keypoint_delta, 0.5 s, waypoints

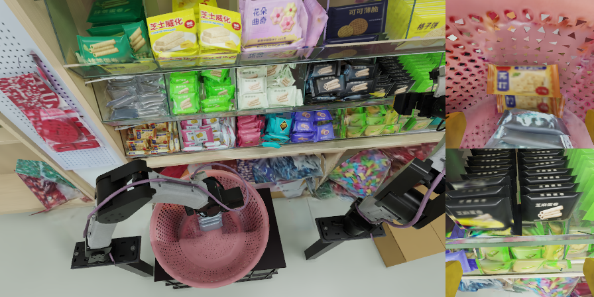R 551 544 519, -7 55 83, 100 1 8, 94. L -88 860 343, -21 85 49, 93 1 38, 93. Camera 846, -2 84 54, 100 2 0

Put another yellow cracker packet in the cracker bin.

R500500500 L497527518508497502500503497
